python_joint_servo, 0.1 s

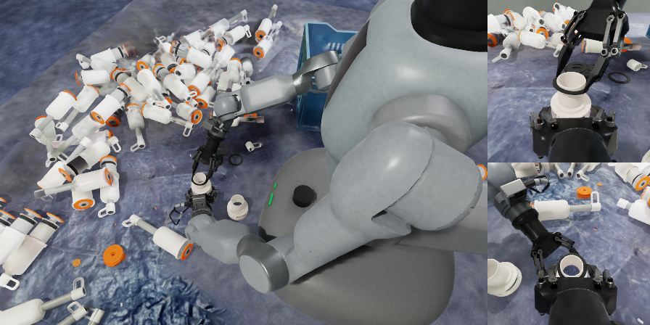R joints -33 66 -14 61 -2 -12 -49, 492 -47 87, 17 62 -77, 97 -26 0, 62. L joints 40 -81 7 -35 -2 -15 31, 492 -43 17, 43 -73 -53, -86 -50 0, 80. Camera 120 460 1028, 21 -55 -81, -94 -35 0
right.servo_j([-0.580, 1.146, -0.251, 1.060, -0.041, -0.217, -0.854])
right.gripper.move(0.062)
left.servo_j([0.699, -1.421, 0.130, -0.606, -0.041, -0.270, 0.537])
left.gripper.move(0.080)

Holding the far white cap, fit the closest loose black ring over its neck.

right.servo_j([-0.566, 1.161, -0.272, 1.057, -0.064, -0.262, -0.849])
right.gripper.move(0.048)
left.gripper.move(0.071)
